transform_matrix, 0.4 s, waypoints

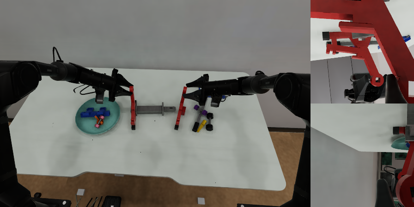R 457 -119 132, 23 87 -44, -97 22 -8, 48. L 447 123 133, 14 -83 -54, 99 8 14, 32. Camera 10 -9 658, 58 3 -82, 6 -100 0
right matrix: -0.028 -0.972 0.232 0.457 -0.450 0.219 0.865 -0.119 -0.892 -0.080 -0.444 0.132; gripper: 0.048
left matrix: 0.070 0.988 0.140 0.447 0.554 0.079 -0.829 0.123 -0.829 0.136 -0.542 0.133; gripper: 0.032

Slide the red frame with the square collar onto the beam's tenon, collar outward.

right matrix: -0.051 -0.973 0.224 0.455 -0.659 0.202 0.724 -0.112 -0.750 -0.111 -0.652 0.133
left matrix: 0.069 0.988 0.139 0.447 0.555 0.078 -0.828 0.123 -0.829 0.134 -0.543 0.133; gripper: 0.000
